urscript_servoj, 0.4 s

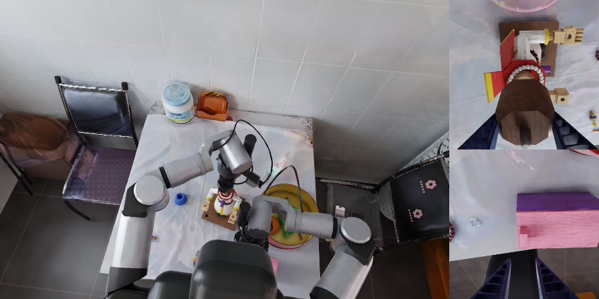R joints -76 -51 71 -120 -89 84 4, 218 -97 145, -17 2 -98, -16 -99 1, 29. L joints -106 30 -76 -62 98 91 135, 439 15 265, 0 0 -100, -97 24 0, 54. Camera 28 0 1264, 49 3 -87, 11 -99 2
servoj([-1.3207, -0.8967, 1.2396, -2.0923, -1.5498, 1.4696, 0.0747]) # right
rq_move(183) # right
servoj([-1.8525, 0.5256, -1.3275, -1.0893, 1.7035, 1.5904, 2.3601]) # left
rq_move(122) # left

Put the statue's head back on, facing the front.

rq_move(186) # right
servoj([-1.8447, 0.5215, -1.3315, -1.0932, 1.6974, 1.5800, 2.3532]) # left
rq_move(223) # left
